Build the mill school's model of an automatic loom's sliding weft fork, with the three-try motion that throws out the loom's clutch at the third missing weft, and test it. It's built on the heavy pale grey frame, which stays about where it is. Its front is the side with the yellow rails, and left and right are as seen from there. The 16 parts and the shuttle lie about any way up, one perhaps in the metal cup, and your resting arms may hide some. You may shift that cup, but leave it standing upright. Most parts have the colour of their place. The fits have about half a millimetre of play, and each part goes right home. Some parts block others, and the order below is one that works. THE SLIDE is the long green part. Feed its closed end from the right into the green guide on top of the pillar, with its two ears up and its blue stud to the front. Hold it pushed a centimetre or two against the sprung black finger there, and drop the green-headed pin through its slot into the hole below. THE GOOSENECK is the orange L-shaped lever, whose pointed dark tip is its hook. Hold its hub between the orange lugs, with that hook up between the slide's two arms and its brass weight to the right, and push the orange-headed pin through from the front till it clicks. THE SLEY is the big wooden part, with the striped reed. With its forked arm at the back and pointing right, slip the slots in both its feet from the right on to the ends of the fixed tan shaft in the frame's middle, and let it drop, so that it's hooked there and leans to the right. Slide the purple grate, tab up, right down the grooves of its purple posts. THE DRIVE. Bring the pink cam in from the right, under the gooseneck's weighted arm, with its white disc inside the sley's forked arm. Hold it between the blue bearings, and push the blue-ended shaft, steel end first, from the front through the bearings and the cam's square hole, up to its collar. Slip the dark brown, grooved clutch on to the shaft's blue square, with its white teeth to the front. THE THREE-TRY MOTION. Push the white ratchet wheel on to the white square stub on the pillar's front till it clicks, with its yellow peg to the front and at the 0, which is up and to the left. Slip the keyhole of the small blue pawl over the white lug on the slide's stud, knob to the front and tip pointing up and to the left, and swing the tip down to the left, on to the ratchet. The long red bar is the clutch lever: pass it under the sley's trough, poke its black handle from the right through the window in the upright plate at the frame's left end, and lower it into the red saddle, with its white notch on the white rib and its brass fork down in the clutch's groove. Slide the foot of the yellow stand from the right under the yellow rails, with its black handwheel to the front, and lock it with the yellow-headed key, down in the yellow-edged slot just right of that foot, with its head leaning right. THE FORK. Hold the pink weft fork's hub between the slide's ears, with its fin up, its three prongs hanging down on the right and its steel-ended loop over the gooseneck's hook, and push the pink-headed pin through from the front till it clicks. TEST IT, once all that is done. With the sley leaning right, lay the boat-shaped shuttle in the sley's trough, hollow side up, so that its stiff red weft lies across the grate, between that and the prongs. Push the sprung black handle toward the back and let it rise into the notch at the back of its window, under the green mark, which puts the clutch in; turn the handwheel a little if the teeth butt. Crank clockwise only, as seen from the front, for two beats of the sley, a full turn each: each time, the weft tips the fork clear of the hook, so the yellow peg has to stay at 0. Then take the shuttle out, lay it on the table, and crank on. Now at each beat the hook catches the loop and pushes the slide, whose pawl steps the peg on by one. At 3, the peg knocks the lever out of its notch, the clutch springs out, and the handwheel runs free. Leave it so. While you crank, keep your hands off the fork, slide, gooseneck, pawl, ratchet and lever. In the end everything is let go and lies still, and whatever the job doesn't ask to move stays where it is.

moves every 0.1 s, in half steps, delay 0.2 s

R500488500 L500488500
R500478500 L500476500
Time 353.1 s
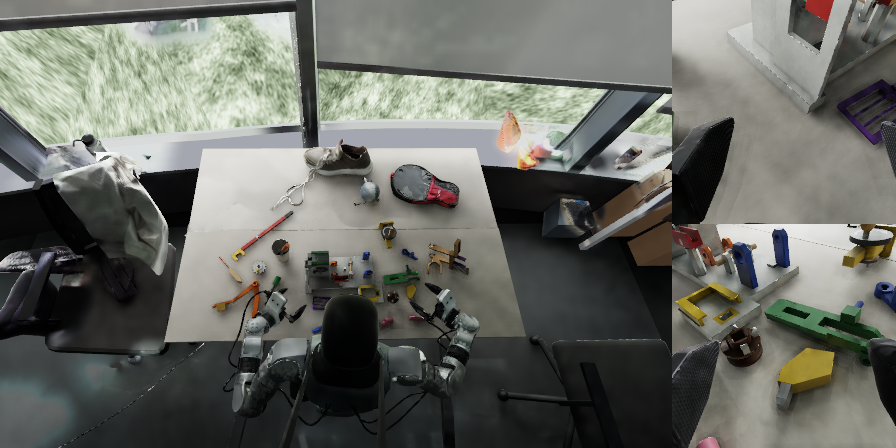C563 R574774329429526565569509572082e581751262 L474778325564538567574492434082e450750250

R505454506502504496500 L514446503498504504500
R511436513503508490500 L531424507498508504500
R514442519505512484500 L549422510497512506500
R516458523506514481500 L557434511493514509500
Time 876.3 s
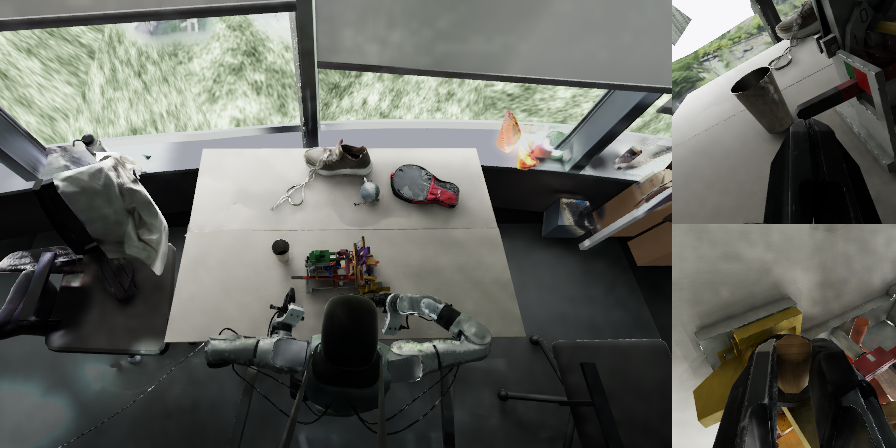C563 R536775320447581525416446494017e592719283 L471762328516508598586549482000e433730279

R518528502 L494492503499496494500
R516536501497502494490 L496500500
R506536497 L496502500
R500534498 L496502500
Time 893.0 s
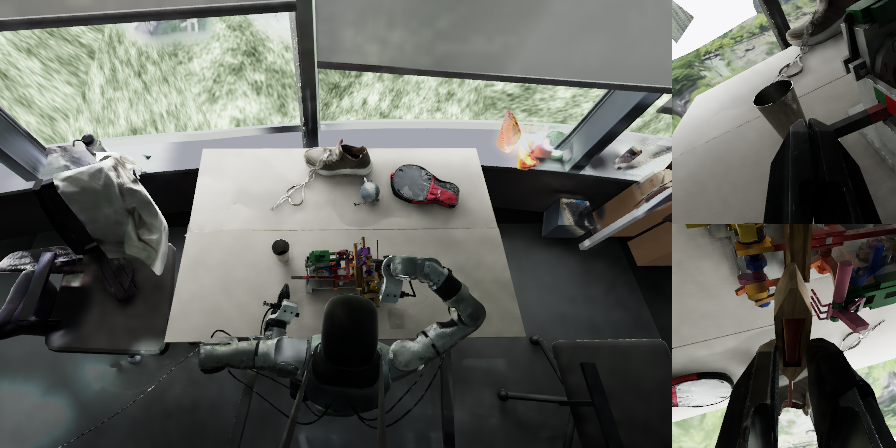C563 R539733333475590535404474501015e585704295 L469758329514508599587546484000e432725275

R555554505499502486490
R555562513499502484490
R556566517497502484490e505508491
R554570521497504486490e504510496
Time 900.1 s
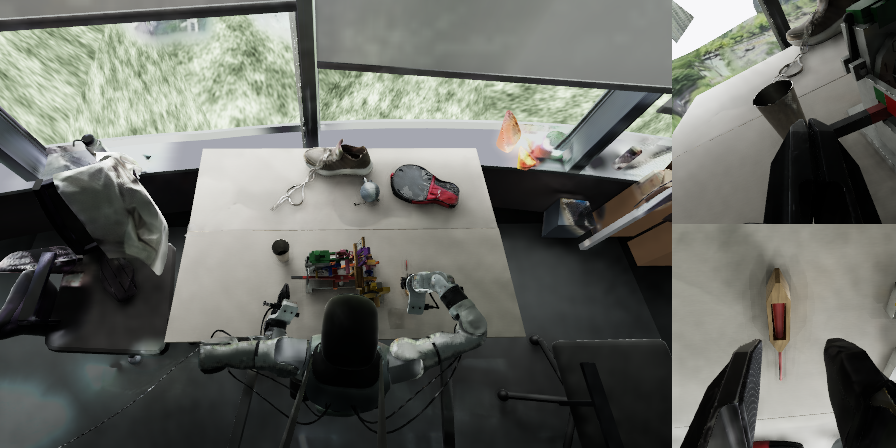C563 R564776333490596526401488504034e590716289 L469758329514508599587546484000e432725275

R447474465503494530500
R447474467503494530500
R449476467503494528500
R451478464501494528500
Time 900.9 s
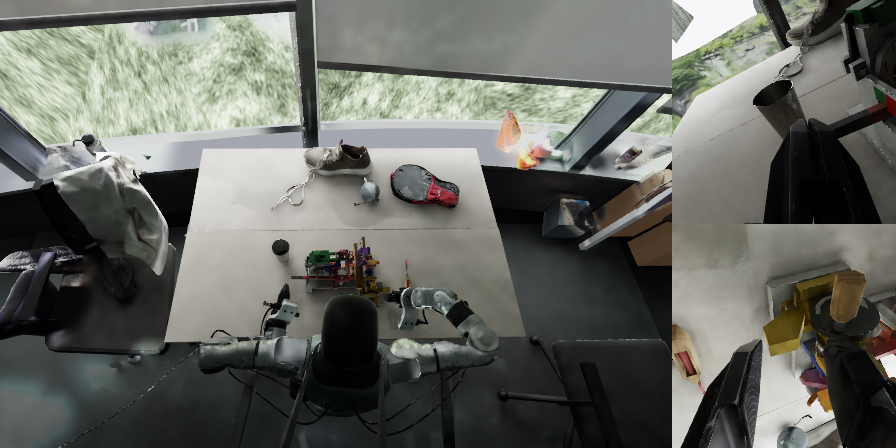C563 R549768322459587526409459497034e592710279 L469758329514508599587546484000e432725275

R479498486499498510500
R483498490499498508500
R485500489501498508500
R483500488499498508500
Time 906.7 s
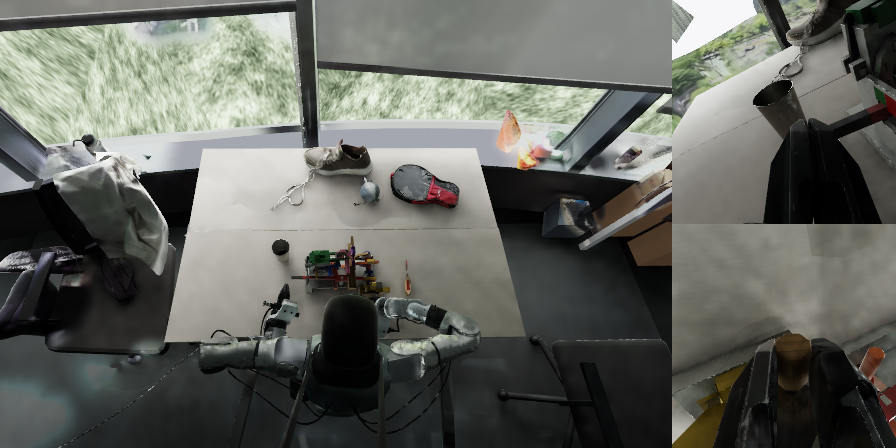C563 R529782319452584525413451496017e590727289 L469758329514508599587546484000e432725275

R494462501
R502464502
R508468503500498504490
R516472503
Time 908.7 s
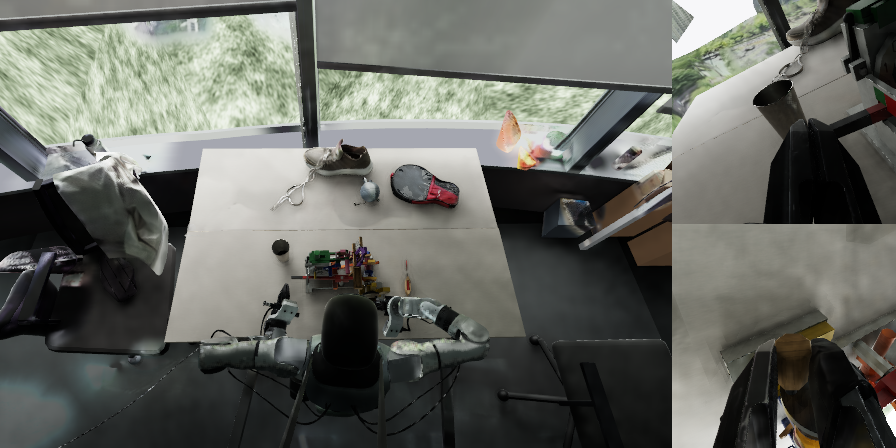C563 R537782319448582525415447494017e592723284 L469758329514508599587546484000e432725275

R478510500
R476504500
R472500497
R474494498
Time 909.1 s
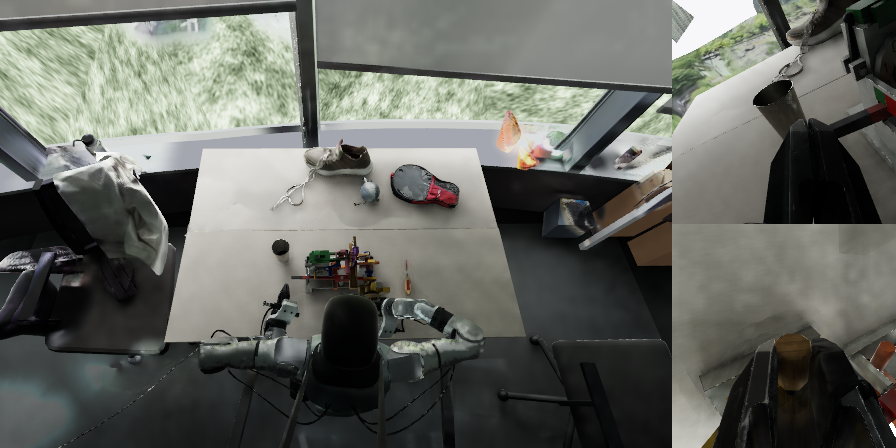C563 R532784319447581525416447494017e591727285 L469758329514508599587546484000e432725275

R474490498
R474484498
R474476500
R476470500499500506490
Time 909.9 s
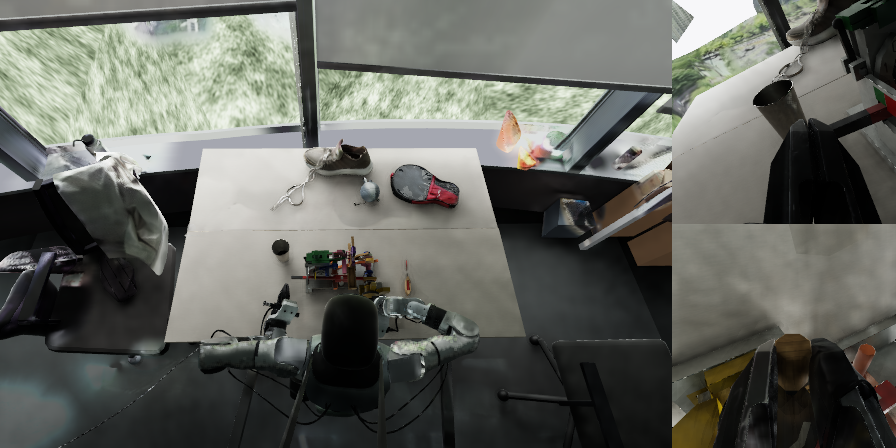C563 R528780319451584524413450497017e590728288 L469758329514508599587546484000e432725275

R508466503502498504490
R516472505
R520478504
R525486506
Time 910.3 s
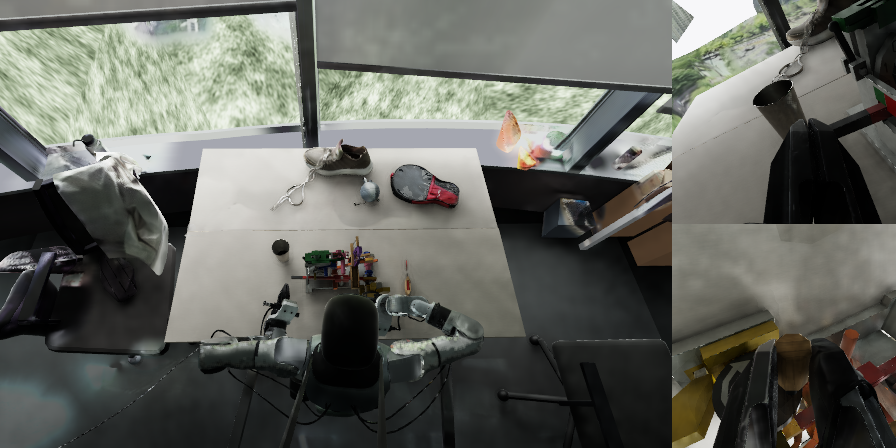C563 R530775319450583525414449496017e591724287 L469758329514508599587546484000e432725275

R527490506
R529496505
R529502505
R524508504
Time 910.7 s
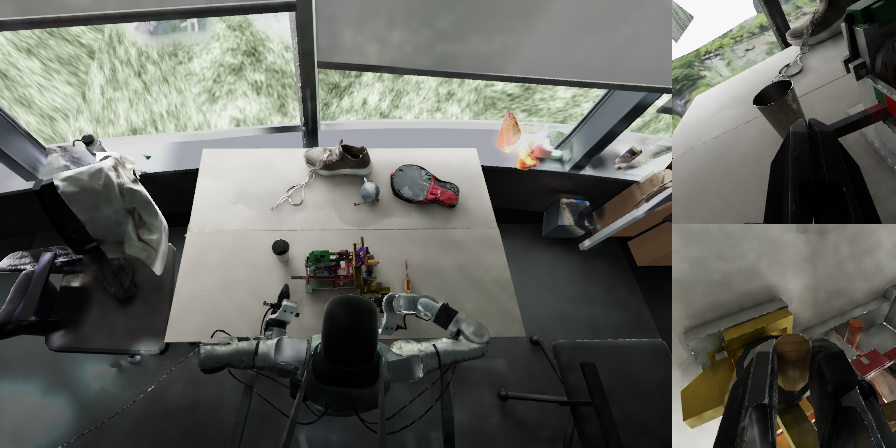C563 R535774319449583524414448496017e592720284 L469758329514508599587546484000e432725275

R526512504
R524520502
R520524502
R514528501
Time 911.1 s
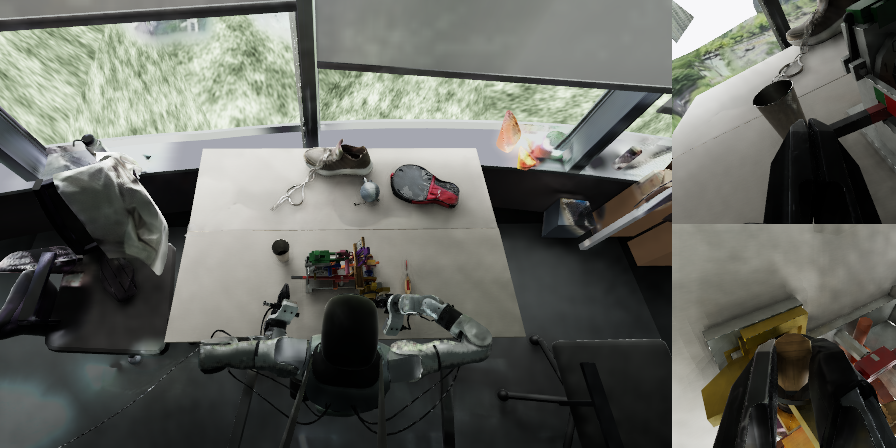C563 R538776319447581524416446495017e592720282 L469758329514508599587546484000e432725275

R508530499
R502530500
R498530500500502496490
R490526499
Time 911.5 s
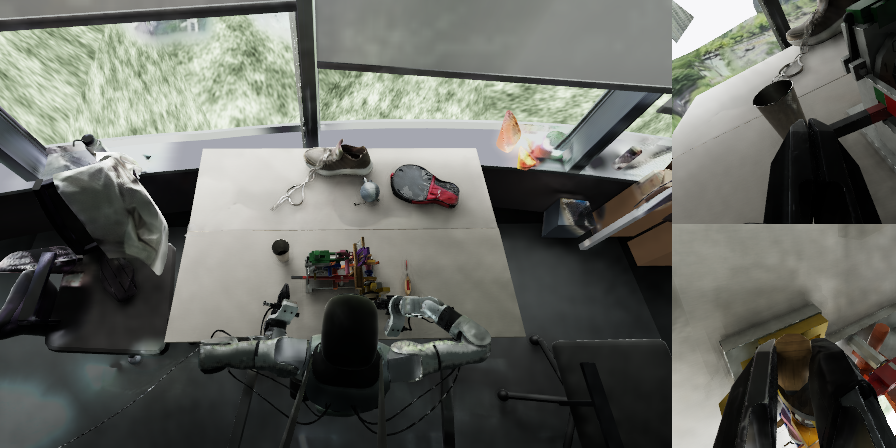C563 R539780319447581525415447495017e592722283 L469758329514508599587546484000e432725275

R484520497
R490512497
R488506497
R488504497
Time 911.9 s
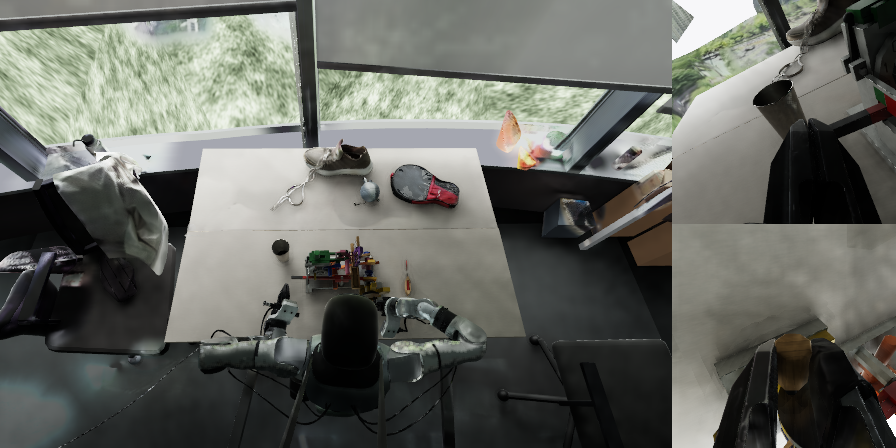C563 R536783319448582525415448495017e592725284 L469758329514508599587546484000e432725275

R484504497
R488502497
R488500497
R486496497
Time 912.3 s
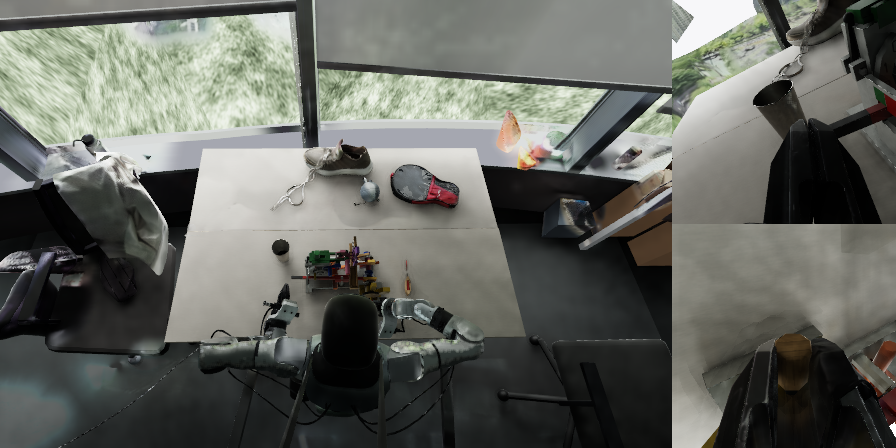C563 R534784319449582525415448496016e591727285 L469758329514508599587546484000e432725275

R482496498
R486496497
R490496499
R494496499
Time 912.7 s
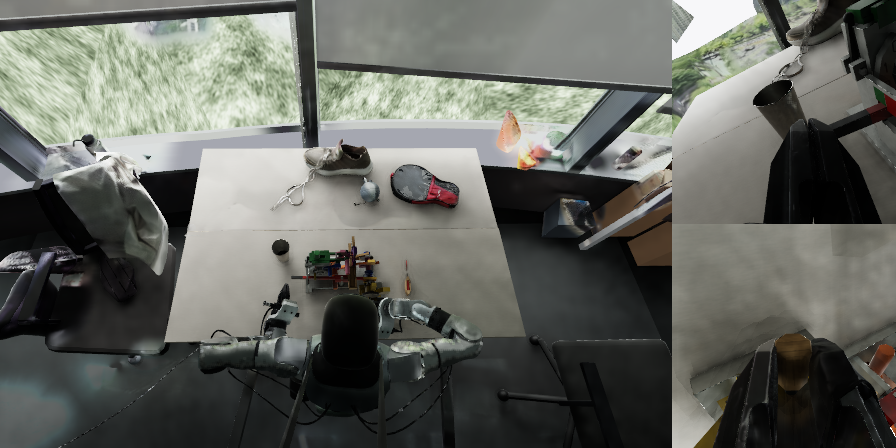C563 R532784319450583526414449496016e590728285 L469758329514508599587546484000e432725275

R494496499
R496496498
R496496498
R496498498
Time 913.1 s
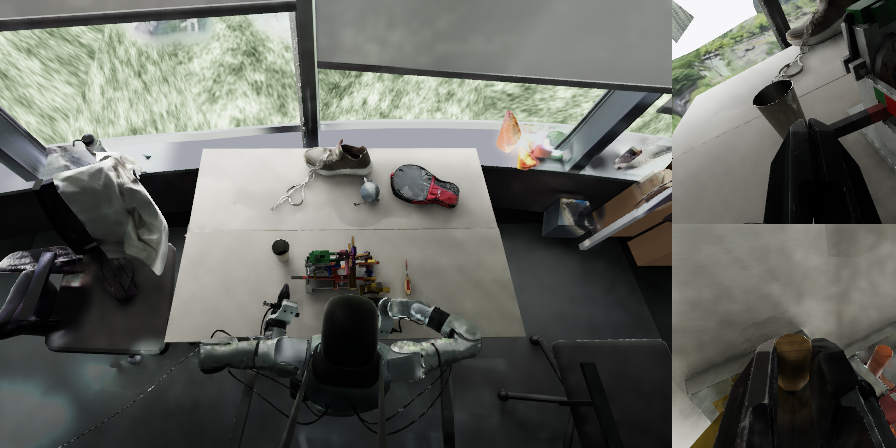C563 R532784319450583525414449496016e590729286 L469758329514508599587546484000e432725275

R496498498
R496498498
R496498498
hold
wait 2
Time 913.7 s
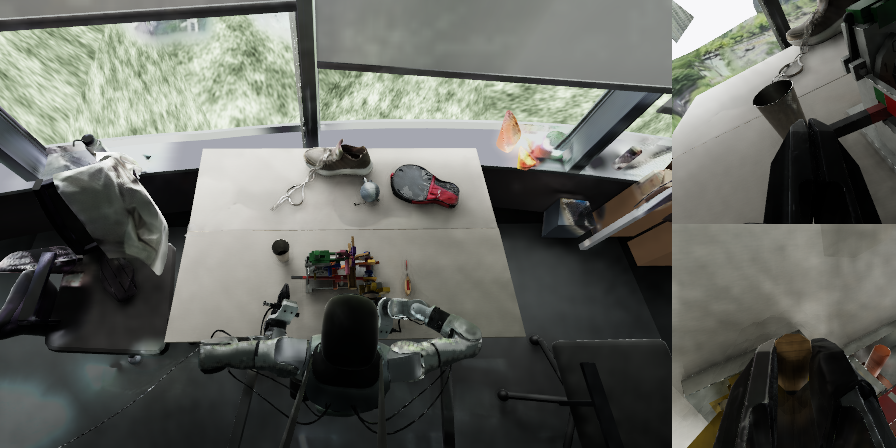C563 R531784319449582525414449496016e590729286 L469758329514508599587546484000e432725275

hold
R488492499
R476486500
R474480500
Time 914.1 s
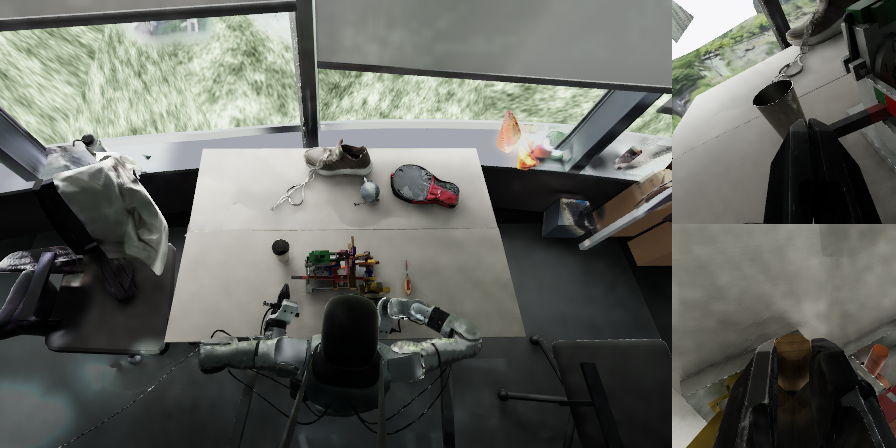C563 R531783319449582525414449496016e590729286 L469758329514508599587546484000e432725275

R480478502
R482472502
R488470501
R492466503
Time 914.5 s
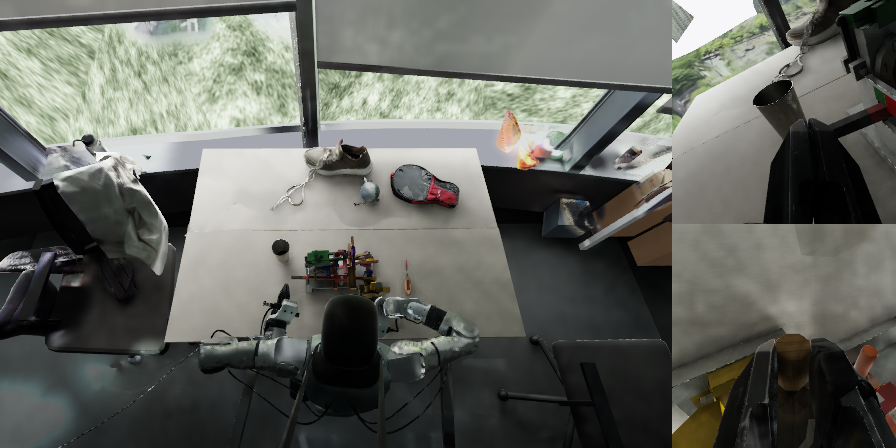C563 R528781319452584525413451496016e589729288 L469758329514508599587546484000e432725275

R499462508504498504490
R509466509
R513472509504500504490
R517476510
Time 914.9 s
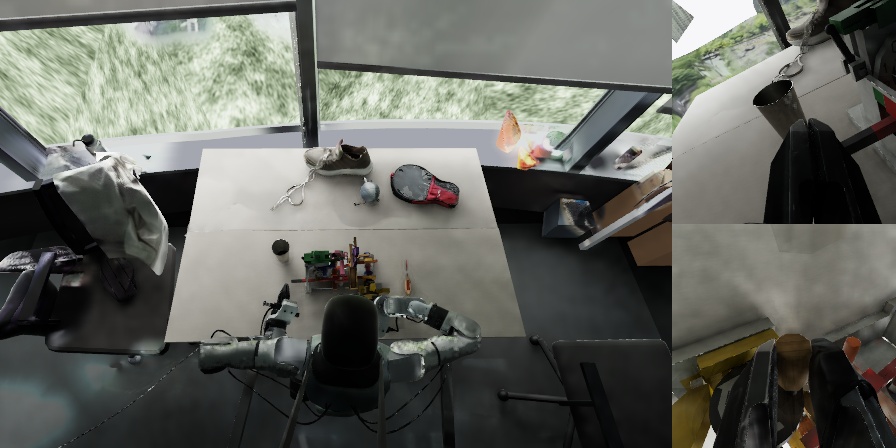C563 R528776318450583524414450496017e590726287 L469758329514508599587546484000e432725275

R521482510
R525488510
R527494512
R519496512
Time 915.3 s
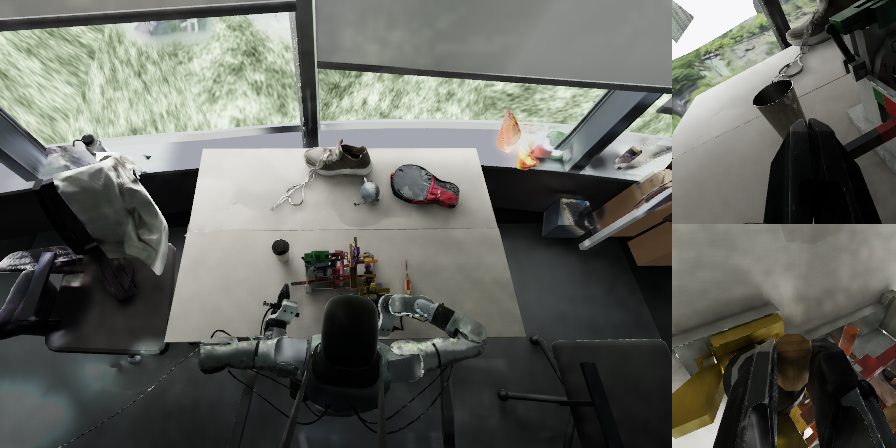C563 R532774318449583524414449495017e591722285 L469758329514508599587546484000e432725275

R517500510
R519502510
R523504510
R519504510504502496490
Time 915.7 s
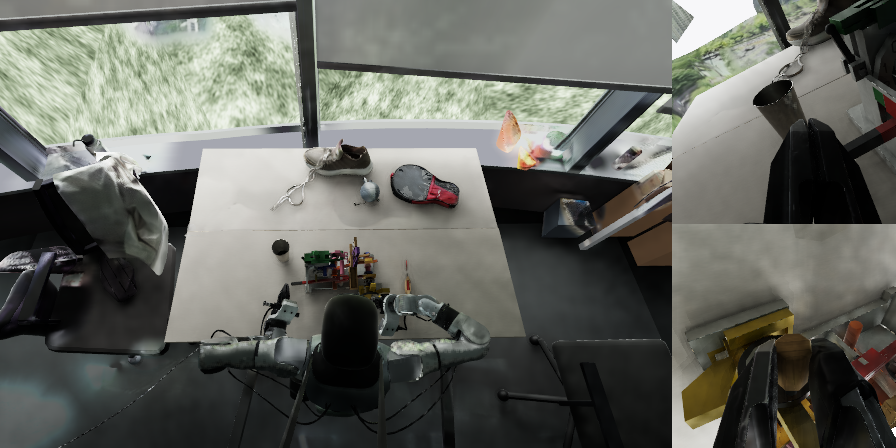C563 R534774318447582523415447495017e592721284 L469758329514508599587546484000e432725275

R519506510504502496490
R521510510504502496490
R521512510504504496490
R519510510503504494490
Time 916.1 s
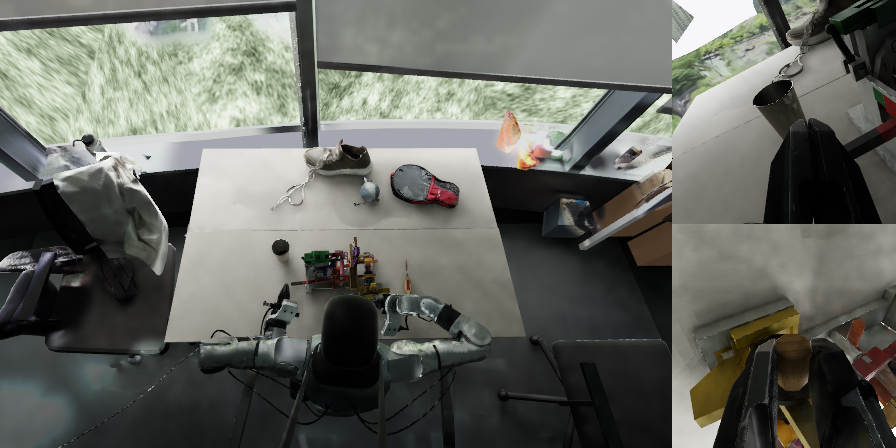C563 R535774318446581523416446494017e592720283 L469758329514508599587546484000e432725275

R515506507502504496490
R513506507
R513506507
R513506509502504496490
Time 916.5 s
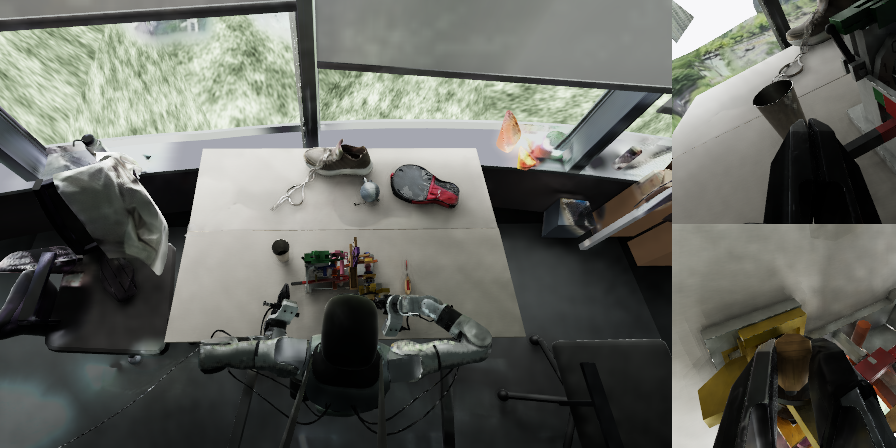C563 R536775318447581524416447494017e592720282 L469758329514508599587546484000e432725275

R513506507502504496490
R511504507
R507502507
R505500506
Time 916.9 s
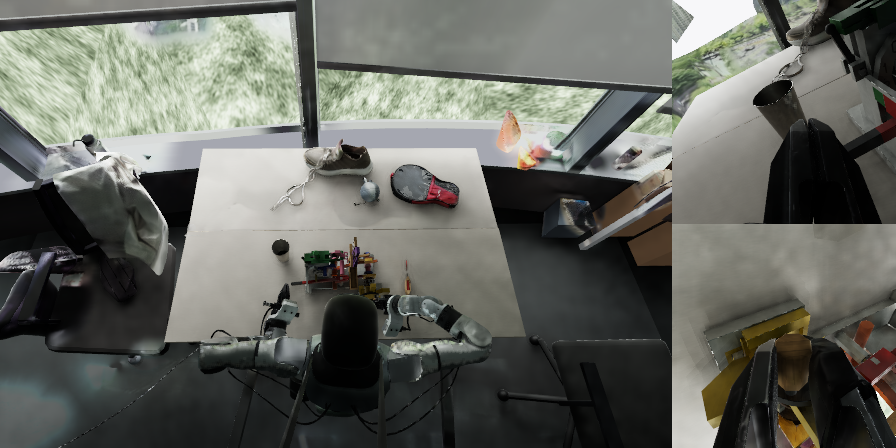C563 R537776318448582524415447494017e592720282 L469758329514508599587546484000e432725275

R502500504
R502498504
R502498504
R500498504
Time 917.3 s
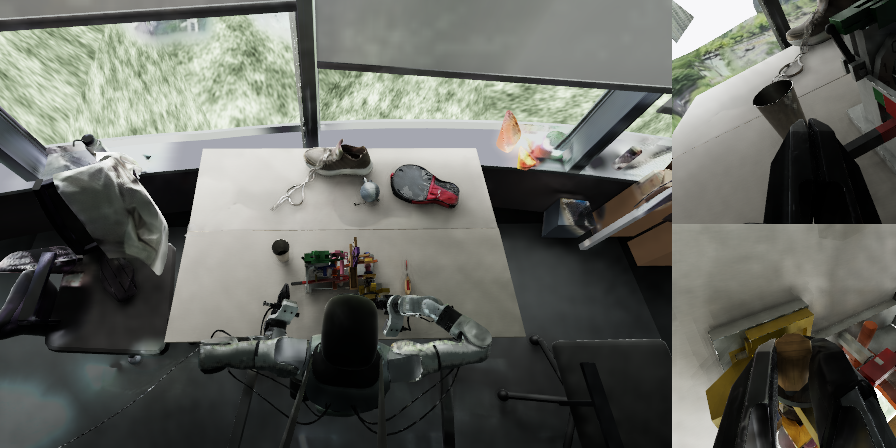C563 R537776318448582524415448495017e592720282 L469758329514508599587546484000e432725275

R502498504502500500517
R502498504502500500517
R500500500500500500513
R493502491
R493502491
R493502491
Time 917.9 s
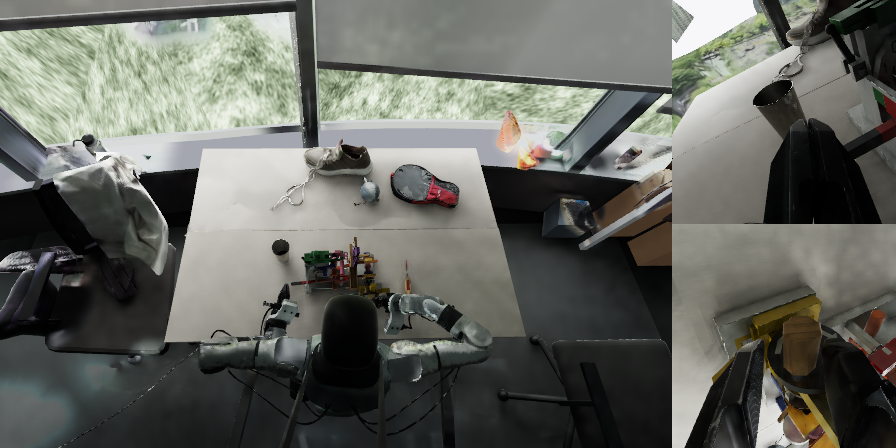C563 R539775320450582527414449495032e593720282 L469758329514508599587546484000e432725275

R495500494
R496500496
hold
hold
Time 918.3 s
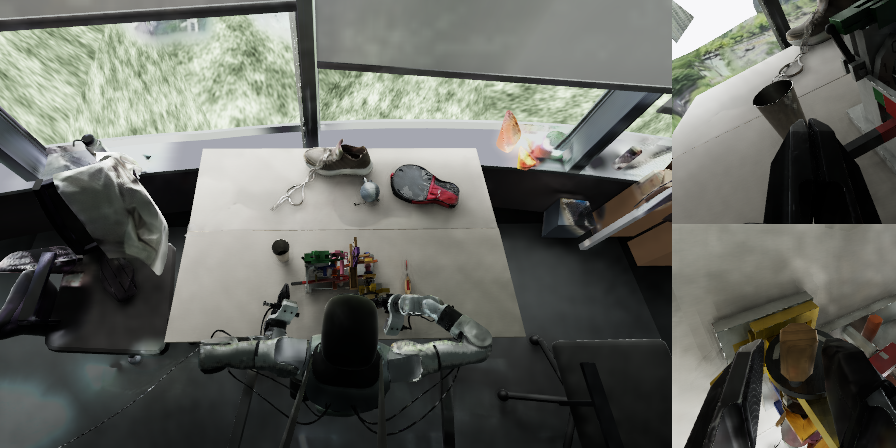C563 R538776319449582525414448495032e593720282 L469758329514508599587546484000e432725275

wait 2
R506490497
R512478495
R523460490
R527448489
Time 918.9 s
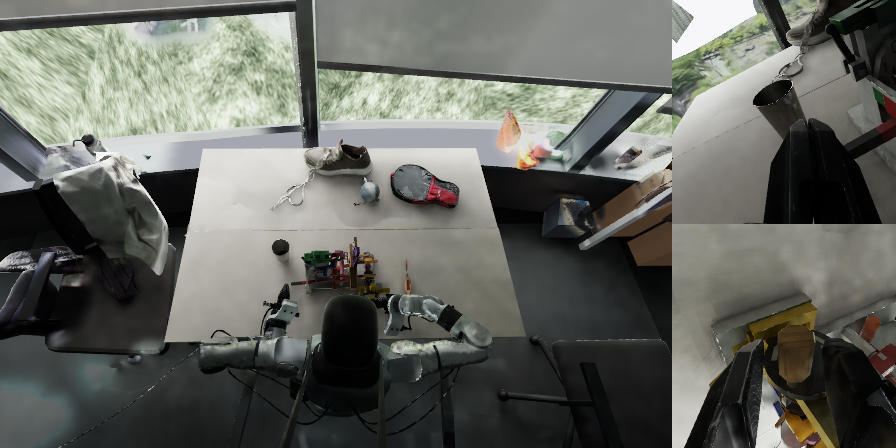C563 R539774319449583525414449496032e593717281 L469758329514508599587546484000e432725275

R539424490
R548402494
R532430497
R512468499
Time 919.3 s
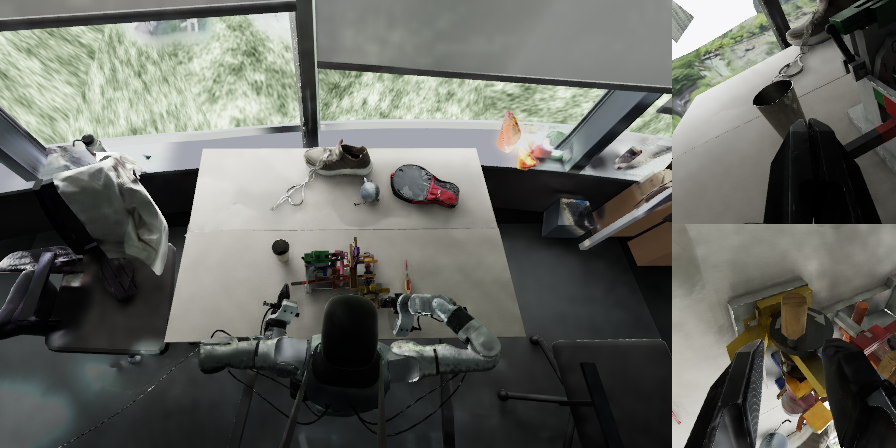C563 R545764317450583525414449495032e593709276 L469758329514508599587546484000e432725275

R500494500
R504496504
R505498506
R505498506
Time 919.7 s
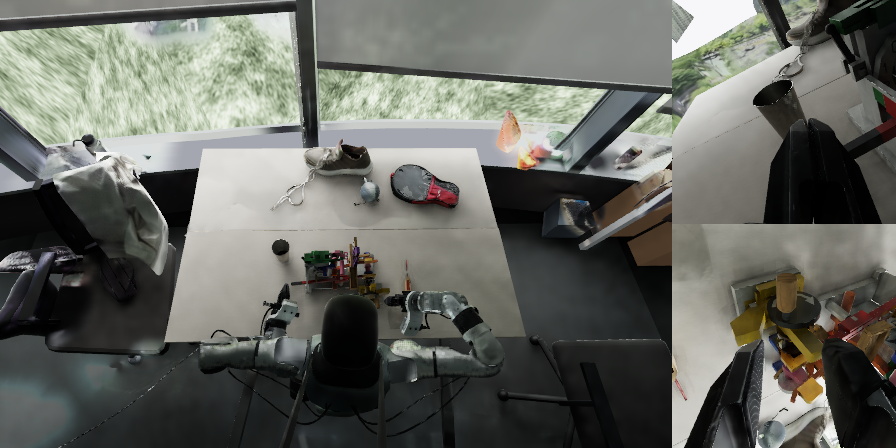C563 R547758316449582524415448494032e592704273 L469758329514508599587546484000e432725275

R504498504
hold
hold
hold
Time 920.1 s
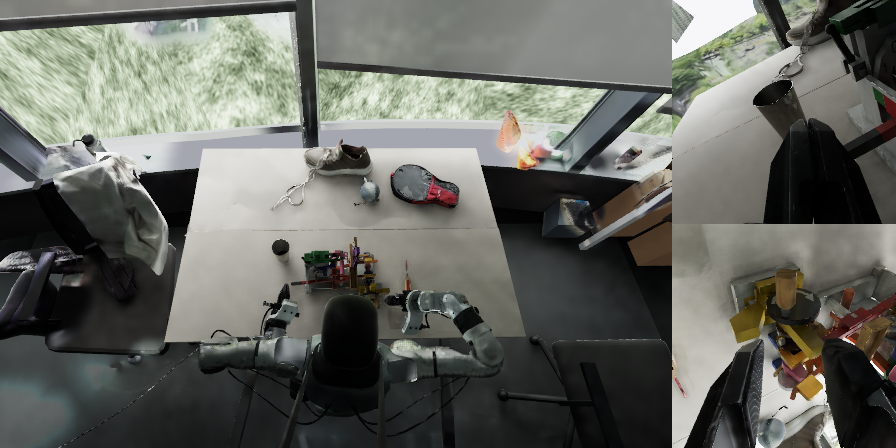C563 R547758317449582525415448494032e592704273 L469758329514508599587546484000e432725275

hold
hold
hold
hold
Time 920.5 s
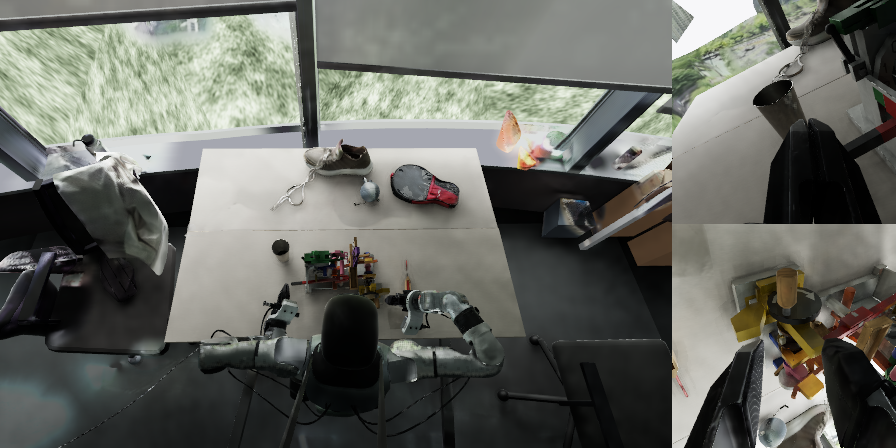C563 R547758317449582525415448495032e591704273 L469758329514508599587546484000e432725275

hold
hold
hold
hold
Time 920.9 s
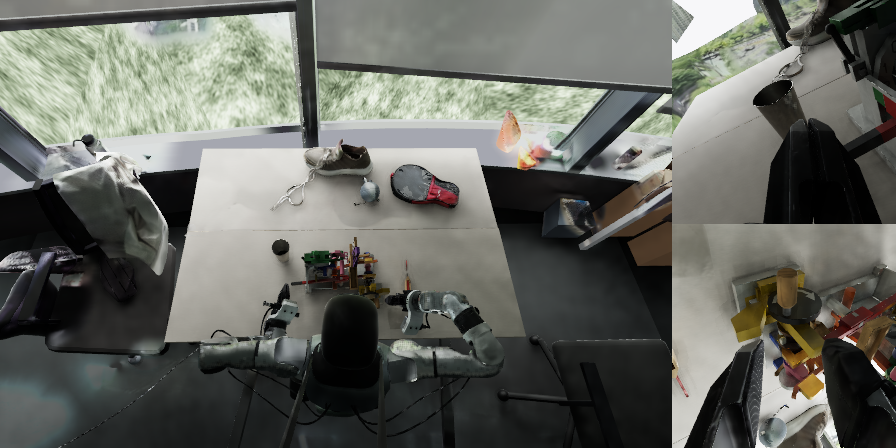C563 R548758317449582525415448495032e591704273 L469758329514508599587546484000e432725275

hold
hold
hold
hold
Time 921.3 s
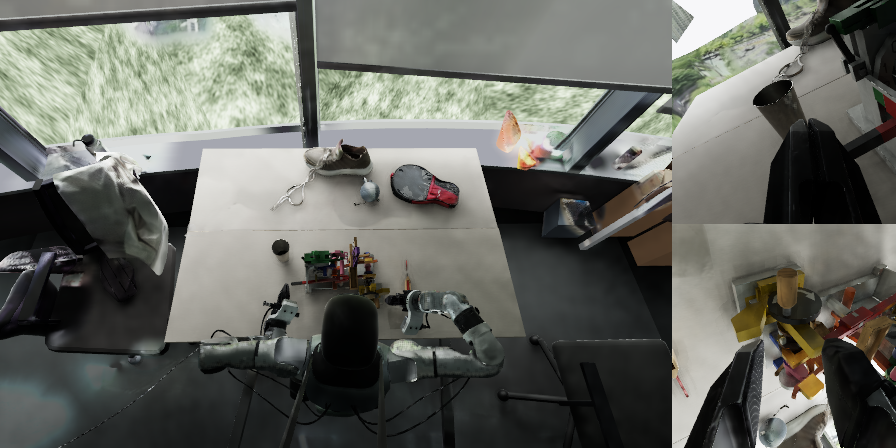C563 R548758317449582525415448495032e591704273 L469758329514508599587546484000e432725275

done
